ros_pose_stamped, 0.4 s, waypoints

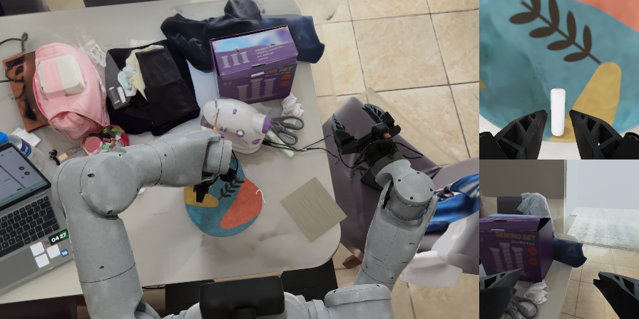R 463 -305 216, 93 27 -26, 27 -96 -3, 79. L 391 82 20, 4 14 -99, -97 23 0, 24. Camera 38 -6 1214, 32 -2 -95, -10 -99 -2
right_pose: {position: {x: 0.4634, y: -0.3055, z: 0.2164}, orientation: {x: -0.789, y: -0.099, z: -0.600, w: 0.093}}
right_gripper: {position: 0.0788}
left_pose: {position: {x: 0.3911, y: 0.0823, z: 0.0198}, orientation: {x: -0.617, y: 0.783, z: 0.045, w: 0.060}}
left_gripper: {position: 0.0236}

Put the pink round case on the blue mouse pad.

left_pose: {position: {x: 0.3984, y: 0.0993, z: 0.0750}, orientation: {x: -0.579, y: 0.812, z: 0.044, w: 0.064}}
left_gripper: {position: 0.0263}
